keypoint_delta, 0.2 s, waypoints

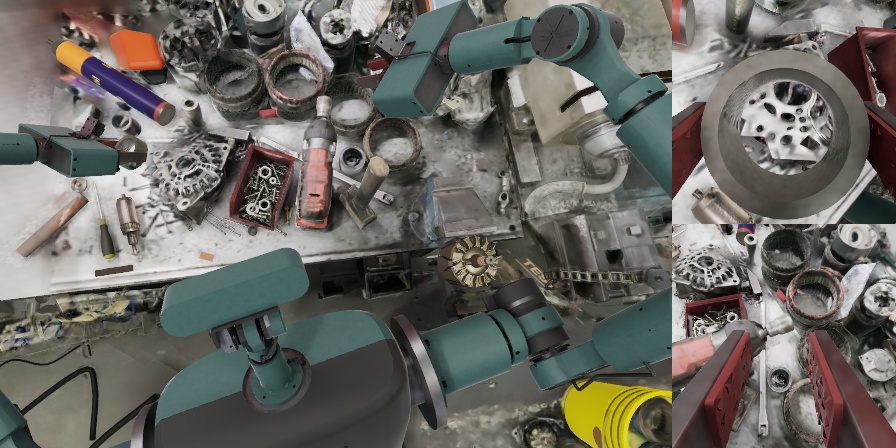R 79 568 356, -56 77 31, 47 0 88, 24. L -351 749 296, 52 79 31, 82 -37 -44, 61. Base. Head 0 51. Camera 932, 5 98 21, 100 -5 0

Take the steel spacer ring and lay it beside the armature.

R500500500498500496502500504 L496511500430542519494496488 B500500500 E500500
